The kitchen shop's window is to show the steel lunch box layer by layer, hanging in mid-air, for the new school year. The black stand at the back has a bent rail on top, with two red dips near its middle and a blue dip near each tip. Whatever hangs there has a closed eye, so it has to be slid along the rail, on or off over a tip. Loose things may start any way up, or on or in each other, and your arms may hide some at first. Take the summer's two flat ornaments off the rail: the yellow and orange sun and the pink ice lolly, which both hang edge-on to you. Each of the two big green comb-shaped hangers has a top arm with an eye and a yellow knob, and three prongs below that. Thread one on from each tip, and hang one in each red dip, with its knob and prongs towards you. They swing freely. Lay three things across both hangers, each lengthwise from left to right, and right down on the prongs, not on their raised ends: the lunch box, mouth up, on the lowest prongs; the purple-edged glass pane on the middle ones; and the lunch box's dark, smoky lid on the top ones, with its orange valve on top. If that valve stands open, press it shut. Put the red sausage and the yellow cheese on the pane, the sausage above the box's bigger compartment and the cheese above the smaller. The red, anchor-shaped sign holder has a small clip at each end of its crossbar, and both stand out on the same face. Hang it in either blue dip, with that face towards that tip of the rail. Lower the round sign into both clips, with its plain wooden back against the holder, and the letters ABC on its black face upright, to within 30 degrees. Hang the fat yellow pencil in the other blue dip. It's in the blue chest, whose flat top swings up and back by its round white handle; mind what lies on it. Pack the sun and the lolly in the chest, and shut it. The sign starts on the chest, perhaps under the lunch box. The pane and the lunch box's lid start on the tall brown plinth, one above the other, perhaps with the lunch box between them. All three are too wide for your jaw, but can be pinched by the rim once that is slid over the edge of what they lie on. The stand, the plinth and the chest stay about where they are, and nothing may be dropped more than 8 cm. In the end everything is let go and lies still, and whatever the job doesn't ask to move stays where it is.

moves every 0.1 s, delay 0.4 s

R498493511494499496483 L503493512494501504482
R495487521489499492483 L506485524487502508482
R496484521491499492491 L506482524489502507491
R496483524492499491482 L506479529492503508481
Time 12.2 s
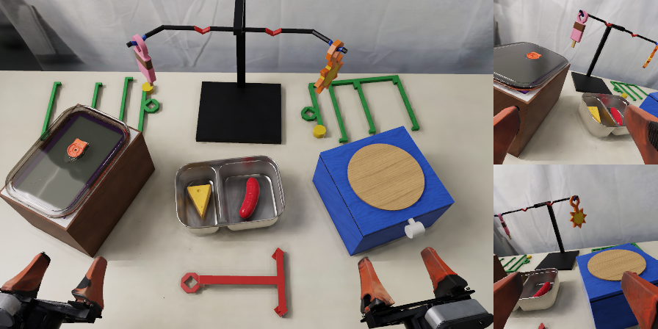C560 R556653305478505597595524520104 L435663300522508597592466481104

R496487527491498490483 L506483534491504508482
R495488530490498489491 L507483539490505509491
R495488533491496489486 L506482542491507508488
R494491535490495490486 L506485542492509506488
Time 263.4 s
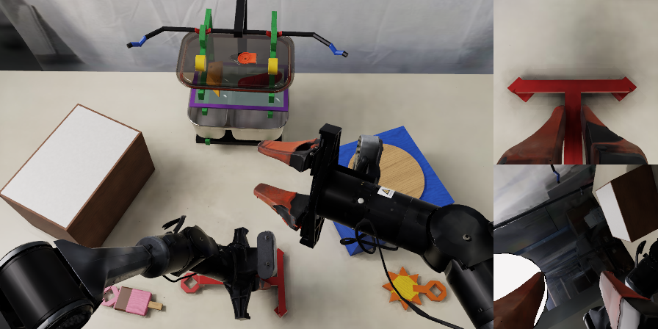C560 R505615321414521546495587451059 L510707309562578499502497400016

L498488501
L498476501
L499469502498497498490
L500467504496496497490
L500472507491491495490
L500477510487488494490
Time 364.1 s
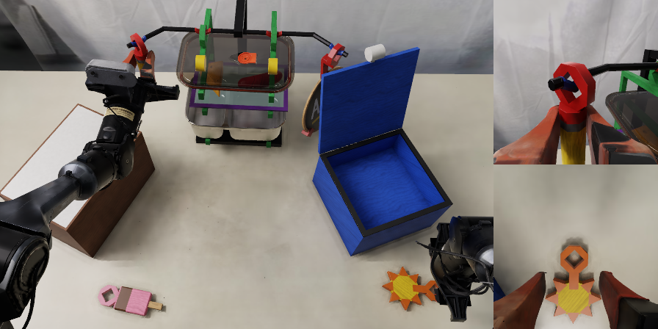C560 R594701306517598495490497401057 L453648394514492599599499486026

L499503500
L499503500
L500502499
L500502499
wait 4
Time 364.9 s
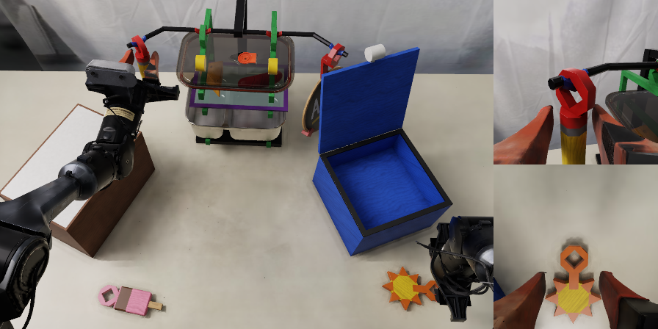C560 R594701306517598495490497401057 L453649394514493599599499486039

R502512497 L498499490
R503525493499500501500 L495497480501499499500
R504529493 L494496472
R503526497 L495491471503499499500
R502520500 L497489474503499499500
R501514500 L497490481503499499500
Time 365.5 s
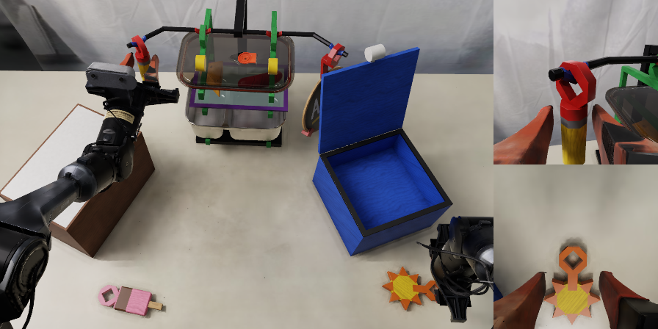C560 R595702305516598494490496401057 L452651392514495599599499486039

R501513499 L498490490503499499500
R501513498 L499491495503499499500
R501514498 L499491498503499499500
R501510499 L499491498503499499500
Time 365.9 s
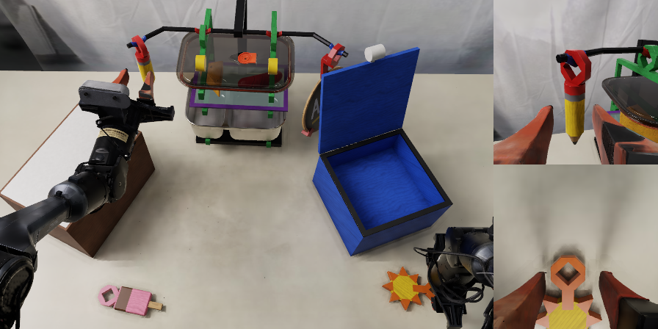C560 R596710304516599493490495401057 L451651382514496599599499486039

R500506499 L501492500502500499500
R499505498 L502494502
R499503501501500500468 L502495502
R500502503502500500468 L502495502
